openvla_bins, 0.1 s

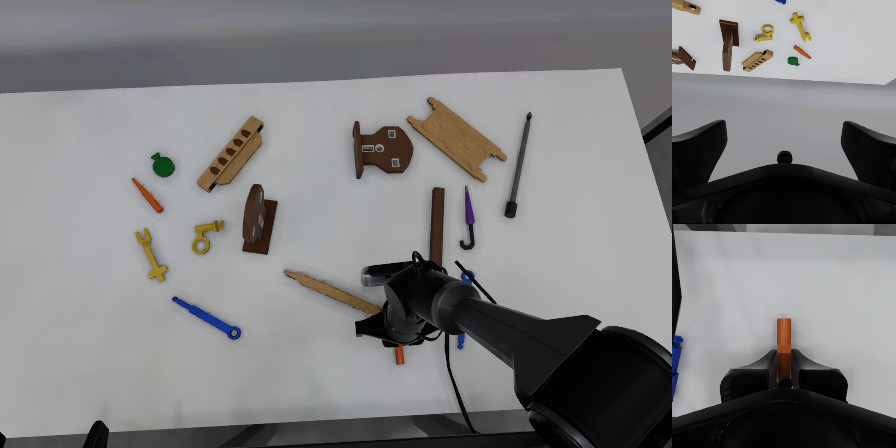R 104 191 734, 3 51 86, -100 8 -2, 13. L -285 213 427, -3 -64 77, -100 9 3, 99. Camera 774, 0 -31 -95

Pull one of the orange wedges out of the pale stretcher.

133 125 122 127 129 142 0 128 128 128 128 128 128 255
